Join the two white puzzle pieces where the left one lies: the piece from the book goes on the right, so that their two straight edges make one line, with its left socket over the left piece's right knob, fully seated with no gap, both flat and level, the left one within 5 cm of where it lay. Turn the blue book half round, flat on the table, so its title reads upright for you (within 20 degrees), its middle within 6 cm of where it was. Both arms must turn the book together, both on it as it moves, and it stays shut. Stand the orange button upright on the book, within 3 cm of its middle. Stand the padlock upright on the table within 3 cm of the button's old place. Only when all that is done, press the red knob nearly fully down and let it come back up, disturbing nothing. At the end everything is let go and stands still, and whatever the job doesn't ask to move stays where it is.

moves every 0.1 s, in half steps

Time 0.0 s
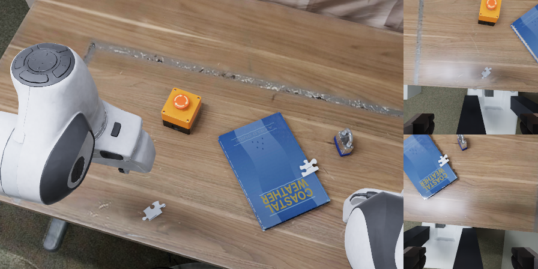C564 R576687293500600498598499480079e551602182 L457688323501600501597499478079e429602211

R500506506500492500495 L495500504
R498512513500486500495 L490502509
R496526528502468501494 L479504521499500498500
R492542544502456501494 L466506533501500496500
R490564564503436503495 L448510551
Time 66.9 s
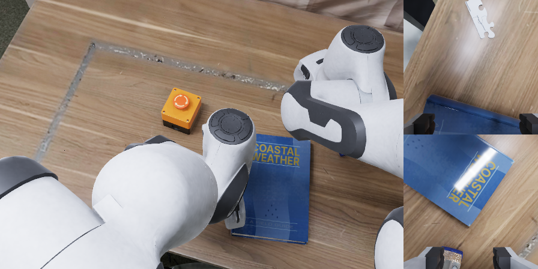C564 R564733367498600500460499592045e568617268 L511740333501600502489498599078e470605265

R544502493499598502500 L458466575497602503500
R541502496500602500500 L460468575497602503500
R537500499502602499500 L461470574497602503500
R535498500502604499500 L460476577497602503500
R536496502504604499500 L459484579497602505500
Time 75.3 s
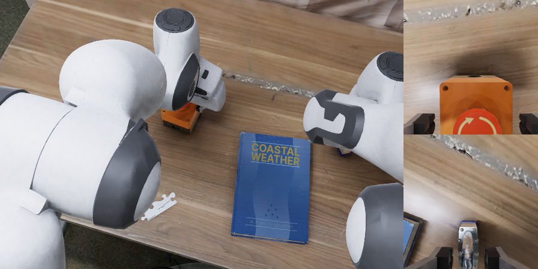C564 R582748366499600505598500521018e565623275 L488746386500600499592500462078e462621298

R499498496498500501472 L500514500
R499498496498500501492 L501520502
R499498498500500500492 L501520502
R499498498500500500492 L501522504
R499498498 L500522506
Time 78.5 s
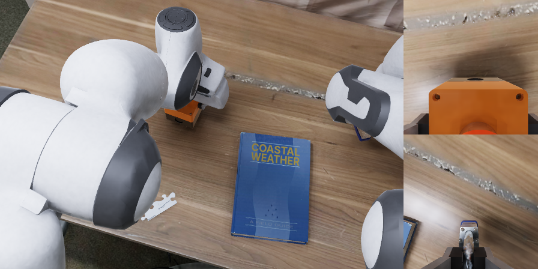C564 R591735370499600506598500519009e567620271 L491743386502600501592499461071e463621297

R516498518496494499492 L568440413
R511504516498494499492 L590460388495498504500
R508508514 L606474373495498506500
R508510512 L613482366
R508510512 L611484369
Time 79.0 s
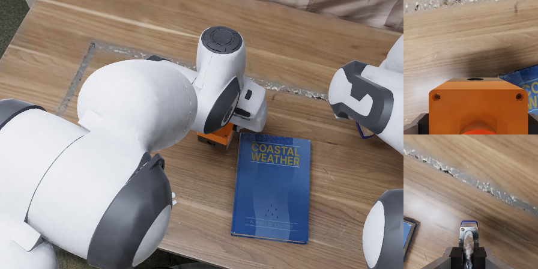C564 R592734371498600505598501519009e567620271 L509739369501600499592499461071e467615288

R508510512 L609486374
R508510512 L601488384
R507508510 L597490392
R504506507 L582496409
R501504504 L570502425
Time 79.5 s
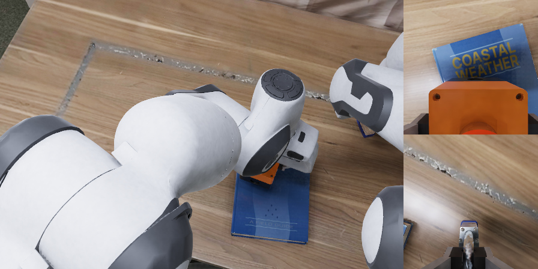C564 R593735372499600504598500521009e568622273 L534739345500600498592499461071e473613279

L546508451
L529516473
R498496499 L512522492
R498496499 L501528502
R498498499 L497526505
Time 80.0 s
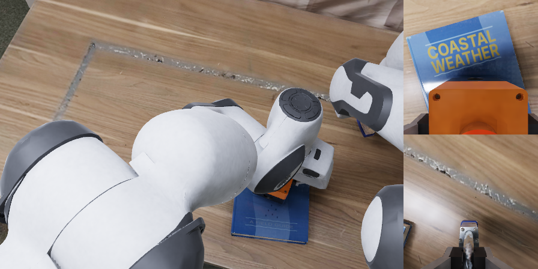C564 R593735373499600504598500521009e568622273 L539742339500600498592499461071e476614278

R497498497 L498522507
R497498497 L498516507
R497498497 L500512506
R497498497 L500508506
L500506506
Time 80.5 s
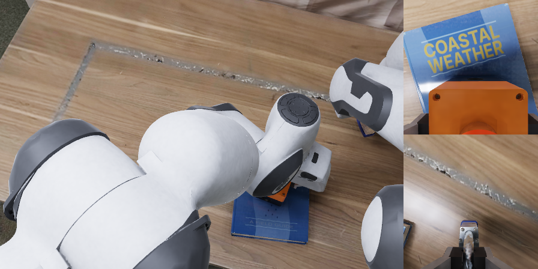C564 R593735373499600504598500521009e568622273 L539745339500600498592500461071e478616279

L500504506
L500502506
L500502506
L500502506
L500502506
L499502504
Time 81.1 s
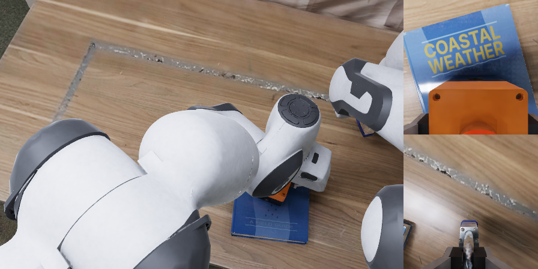C564 R593735373499600504598500522009e568622273 L539746339500600499592500462071e478616279

L499502504
L499502504
L499502504
L499502504
L499502504
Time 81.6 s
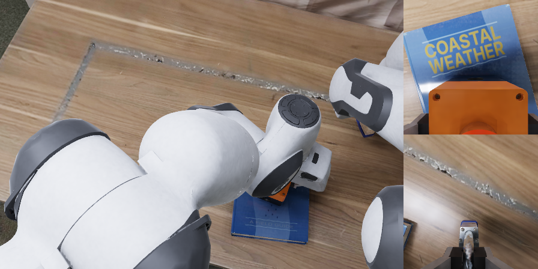C564 R593735372499600504598500521009e568622273 L539746339499600499592500462071e478616279

L499502504
L499502504
hold
hold
hold
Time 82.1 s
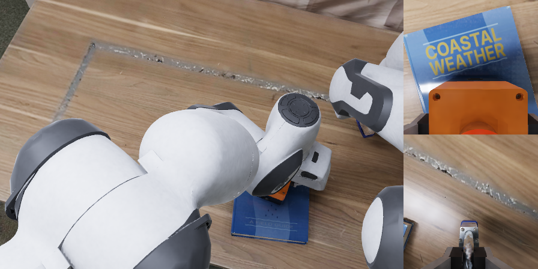C564 R593735372499600504598500521009e568622273 L539746340499600500593500462071e478616279

L500502500500500500514
L499502498500500500507
R501500502 L499502498500500500506
hold
R501498502 L501494496
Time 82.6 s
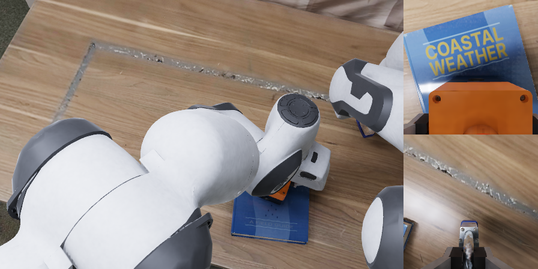C564 R593735372499600504598500521009e568622273 L539746340499600500593501462075e478616280

L501490496
R501496502 L498480494
R501496502 L495470491
R501496502 L492446488
R501496502 L487424485
R501496502 L464398477
L441384471
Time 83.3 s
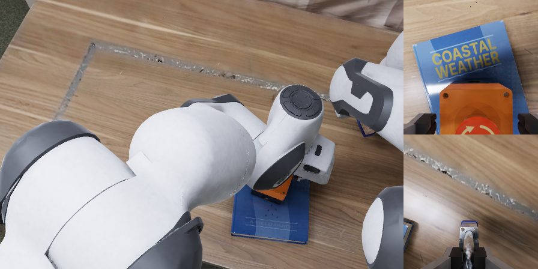C564 R593734372499600505598500521009e568621272 L539738342501600501592500462075e474613277

R500496500 L396382460496496501500
L360386452496494501500
R492498500 L325396444496494501500
R484498501 L302404438496494501500
R452498506498498501492 L294410432496494501500
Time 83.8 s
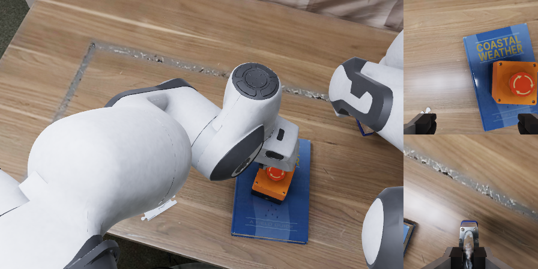C564 R592734373499600505598500521009e567621272 L516721340499600501594501467075e456601265

R423500508498496501492 L292412426496494499500
R383502514498492501492 L296414423496494499500
R355504516500490500492 L299414422497496497500
R338504517499490498492 L302416423497496497500
R334506516499490498492 L306418424496496495500
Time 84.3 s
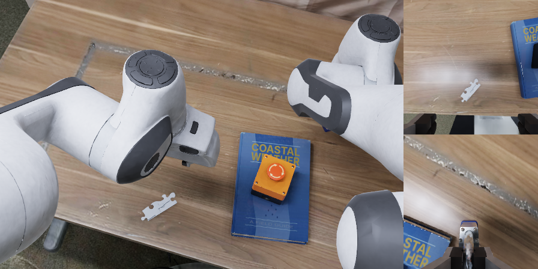C564 R567734376498600504597501526009e560621273 L479706335498600500596502473075e432596244

R336506517499490498492 L323426425498496494500
R341508520499492498492 L343434428498498494500
R345510527499492498492 L385452436
R345514532499492498492 L421468444499502496500
R344518538499490498492 L461486453
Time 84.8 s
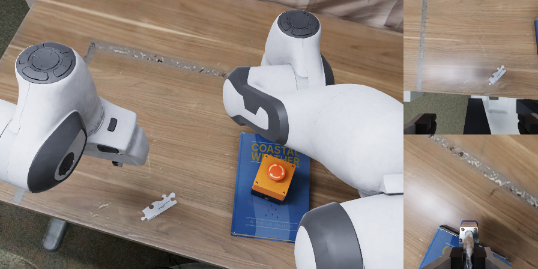C564 R535733377498600504595501532009e549622274 L453695329499600501598501478075e419600223

R343524540499490498492 L486500460497504497500
R345528542499492498492 L498506465495506497500
R350532542500494500492 L499510469495506497500
R359536544 L500508471495506497500
R367540544 L500508473495506497500
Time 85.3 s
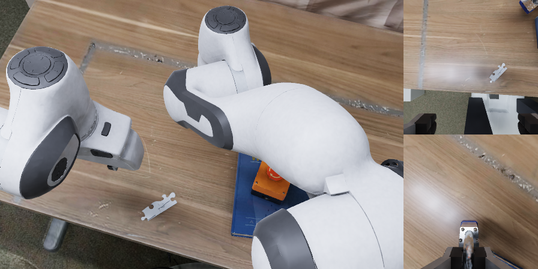C564 R505734380497600504593501537009e539630277 L451695327499600501597501477075e417601219

R385546542 L499504477
R402550542 L501502483
R428552538 L501498489
R450552536 L503498495
R472550531
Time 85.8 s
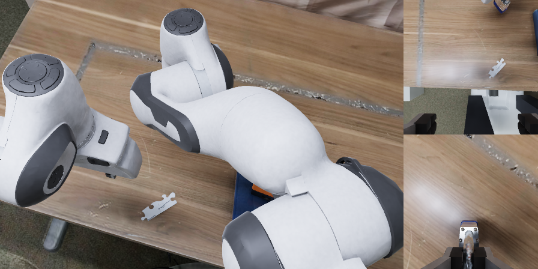C564 R490740384497600504593501537009e532639281 L451695324500600500597500475075e416602217

R485546527 L502500501
R492540521 L503502503
R494534516 L503502503
R494530514 L503502503
R495528512 L505502503
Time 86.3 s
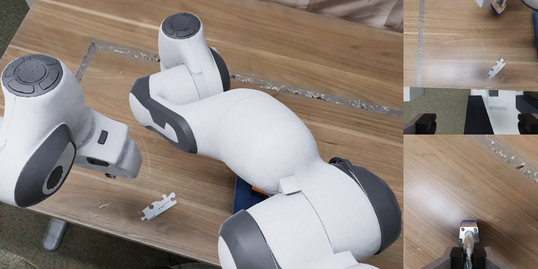C564 R489744385498600503593501536009e531643283 L451695324500600500597500475075e416602217

R495524512 L505502503
R494522514 L503502503
R494520514 L503502503
R494518514 L503500503
R494518514 L503500503
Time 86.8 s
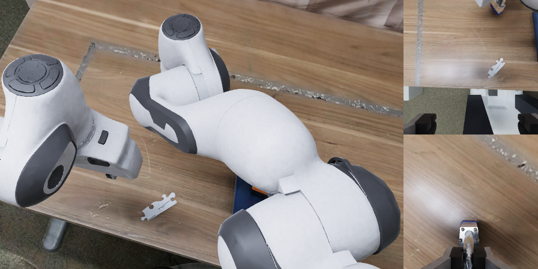C564 R489745385498600503593501536009e531644283 L451695324501600499597499476075e416602217

R494518514 L501498504
R495516512 L501498504
R497514509 L501496504
R495508506 L501498504
R497502503
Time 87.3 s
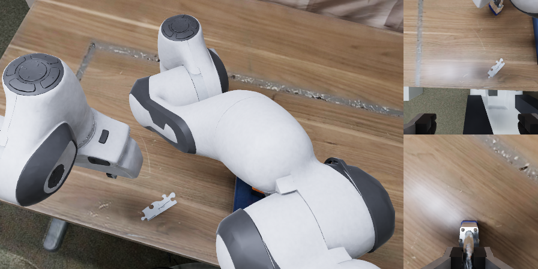C564 R488747386498600504593501537009e531646284 L451695324501600500597499475075e416602217

hold
hold
hold
R501502498500498500532
R501502498500498500532
R501502498500498500528
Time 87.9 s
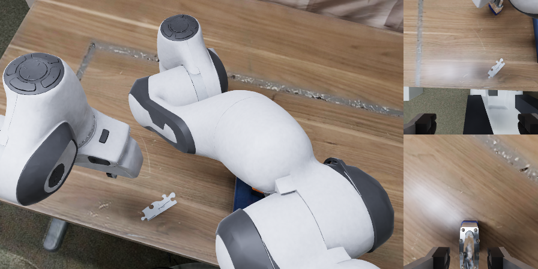C564 R488747386498600504593501537038e531647284 L451695324500600499597499475075e416602218

R501502498500498500506
hold
hold
hold
hold
hold
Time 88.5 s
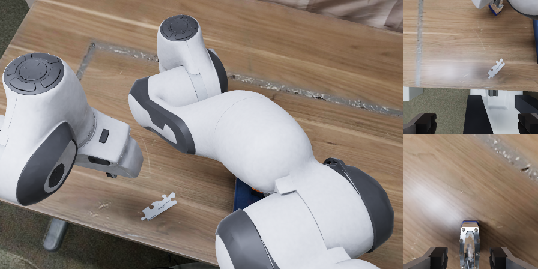C564 R488748386498600504593501537039e531647284 L452695324501600500597499475075e416602218

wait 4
R502496499
R502494499
R502482499
R502470499
R503444497
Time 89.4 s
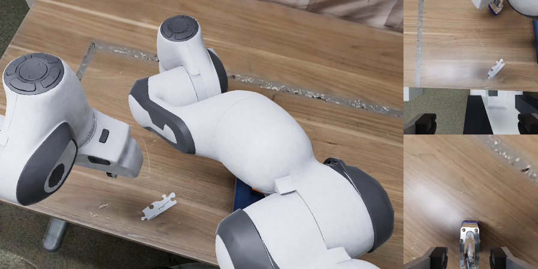C564 R488747387498600504593501538039e531646284 L452695324501600500597499475075e416602218

R503422495
R517406480
R529398464
R560406434493500496500
R584416410491500497500
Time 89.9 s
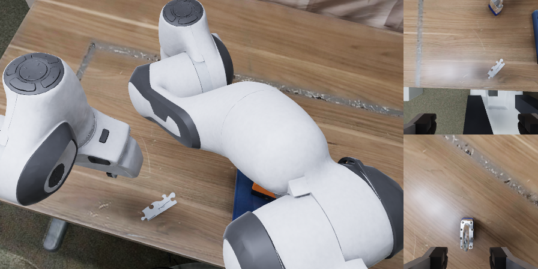C564 R491733386497600507593500538039e533636279 L452695324501600500597499475075e416602218

R610436384491500497462
R627450366491502497462
R635466356493502498477
R637476349
R636480347496500499500
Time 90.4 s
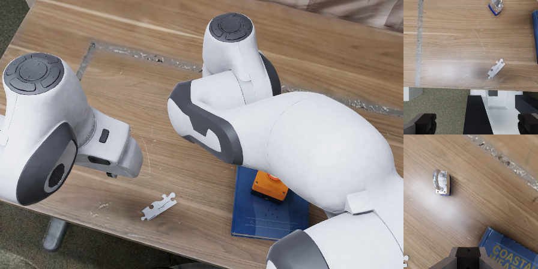C564 R513727367500600503593499537000e543618267 L452695324501600500597499475075e416602218

R634482346
R624484355496500501500
R614488364
R590494388
R567502409497502503500
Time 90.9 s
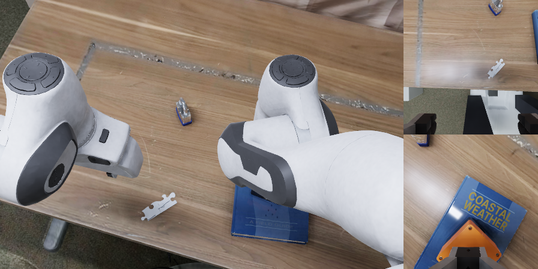C564 R536727346501600501593499538000e551606254 L452695324501600500597499475075e416602218

R536504439
R514506464
R503502480
R499500490
R498496492
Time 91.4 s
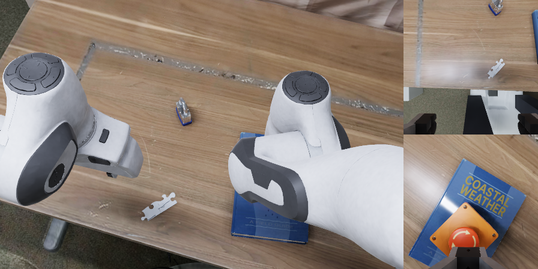C564 R539729341501600500593499538000e552604250 L452695324501600500597499475075e416602218

R498494494
R498494494
R498494494
R498494494
R498496494
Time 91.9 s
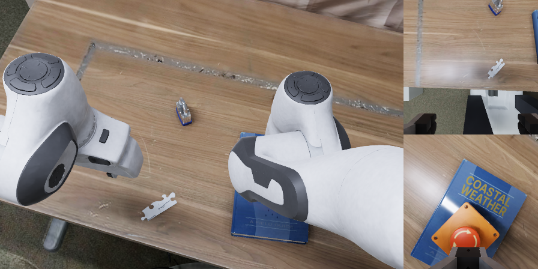C564 R539729340500600500593500537000e552604250 L452695324501600500597499475075e416602218

R499496496
hold
hold
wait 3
R498508501
R496514501
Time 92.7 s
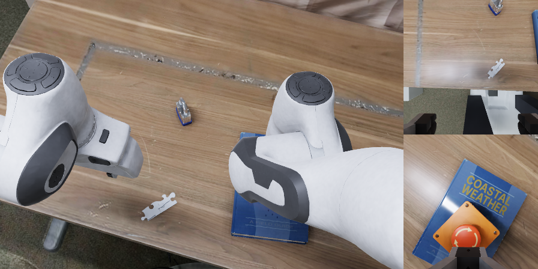C564 R539728340500600500593500537000e552604250 L452695324501600500597499475075e416602218

R494528502
R493538504
R493538506
R496540507
R496538507
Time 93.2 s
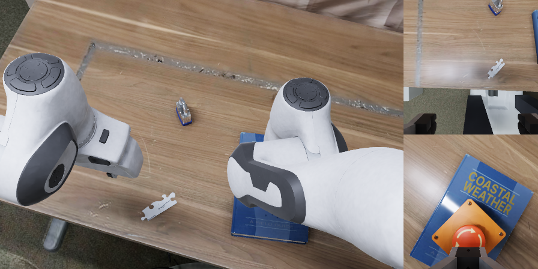C564 R539732339500600499593501537000e552605251 L452695324501600500597499475075e416602218

R496530507
R495530506
R497528505
R497530503
R499532502
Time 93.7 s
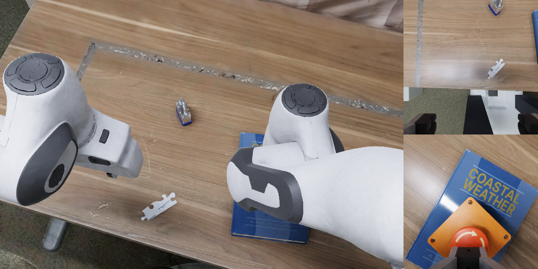C564 R539735338500600499593501538000e552606253 L452695324501600500597499475075e416602218

R499530502
R499526502
R497522505
R497520505
R497520505
R497520505
R497520505
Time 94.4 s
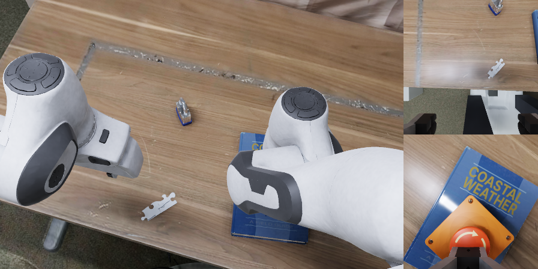C564 R539737338500600500593501538000e552606254 L452695324501600500597499475075e416602218

R497520505
R497516505
R497512505
R497512505
R497508505
R497504505
R497496505
R497486505
R497470505
R498456507
R502430501500500500540
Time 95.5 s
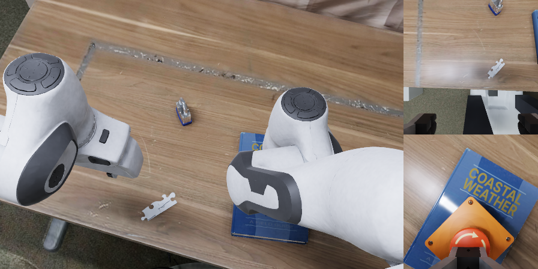C564 R538736338499600501593500538004e552606253 L452695324501600500597499475075e416602218

R509410495499500498540
R524394470498500499540
R540386446496500499540
R556386421496500499532
R563390404498500499520
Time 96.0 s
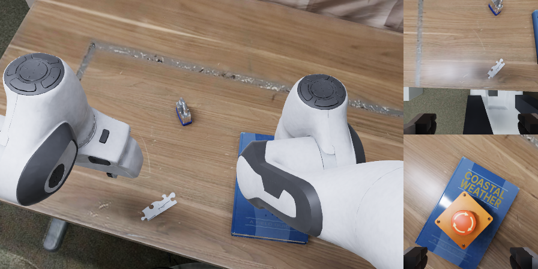C564 R543722335499600501593500537077e554600242 L452695324501600500597499475075e416602218

R555408411
R543426420
R527450442
R515468460
R509478472
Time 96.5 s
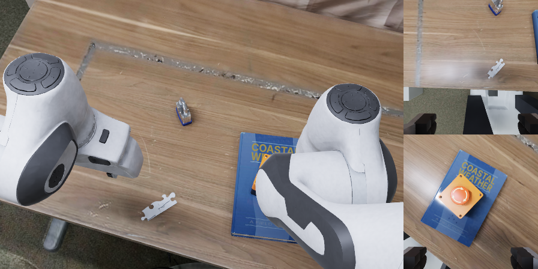C564 R549713326499600502593500536078e557596227 L452695324501600500597499475075e416602218

R509484481496496499500
R507484488
R504488493
R501492496
R497496497
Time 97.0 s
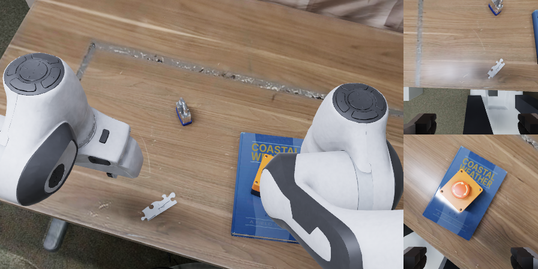C564 R550711324499600500593501537078e557596224 L452695324501600500597499475075e416602218

hold
hold
hold
hold
R503502503
hold
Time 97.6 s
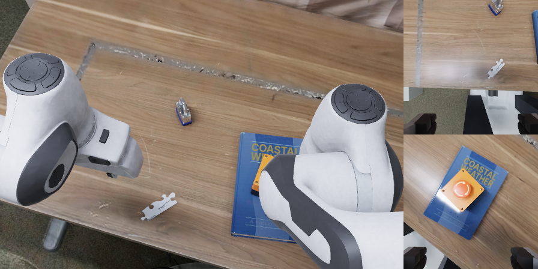C564 R550710323499600500593501538078e557596224 L452695324501600500597499475075e416602218

hold
hold
hold
hold
hold
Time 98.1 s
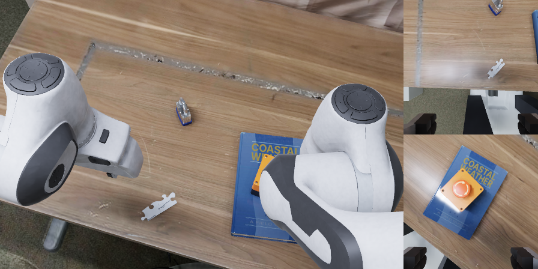C564 R550710324499600500593500538078e557596224 L452695324501600500597499475075e416602218

hold
hold
hold
hold
hold
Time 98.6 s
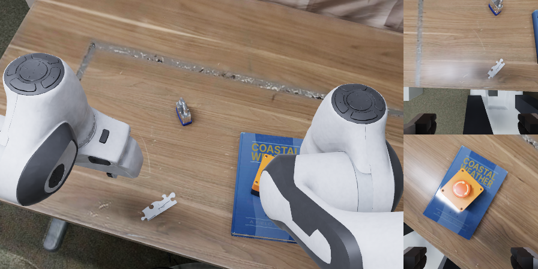C564 R550710324499600500593500538078e557596224 L452695324501600500597499476075e416602218

hold
hold
hold
hold
hold
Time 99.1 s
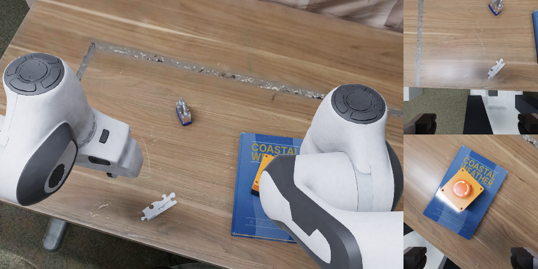C564 R550711323500600500593500538078e557596224 L452695324501600500597499476075e416602218

done
